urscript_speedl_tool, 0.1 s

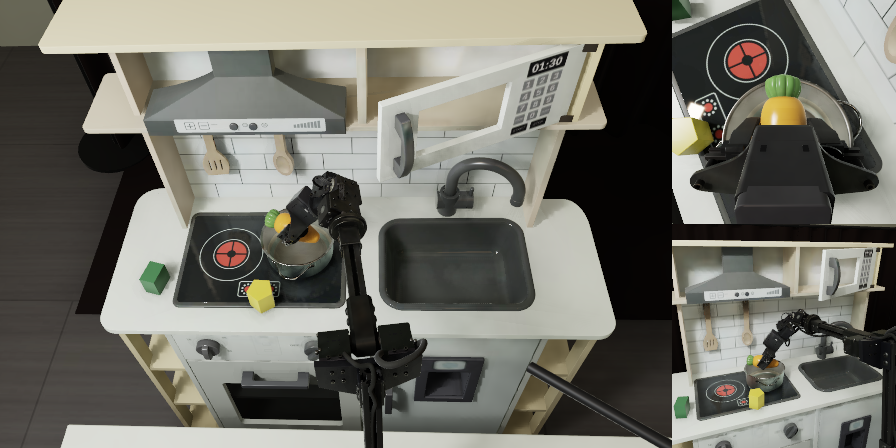R -105 752 582, -52 82 26, 47 2 88, 37. Camera 830, -4 79 61, 100 5 0

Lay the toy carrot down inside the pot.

speedl(in_tool([-0.038, -0.002, 0.046, 0.00, 0.00, 0.00]), a=5)
rq_move(255)
